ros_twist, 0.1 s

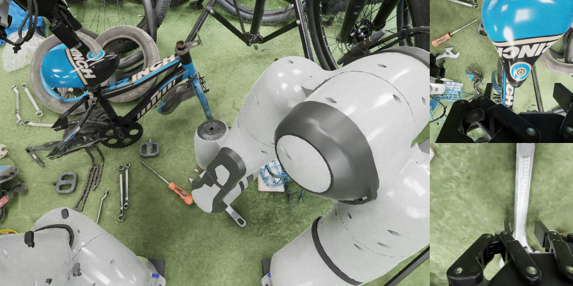R 276 3 30, -1 0 -100, -67 74 1, 43. L 499 325 451, 18 -29 -94, 91 41 5, 89. Camera -108 -3 908, 54 0 -84, -1 -100 0

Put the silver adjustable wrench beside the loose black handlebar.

right_twist: {linear: {x: 0.002, y: 0.004, z: -0.001}, angular: {x: 0.00, y: 0.00, z: 0.00}}
right_gripper: {position: 0.043}
left_twist: {linear: {x: 0.000, y: 0.000, z: 0.000}, angular: {x: 0.00, y: 0.00, z: 0.00}}
left_gripper: {position: 0.089}
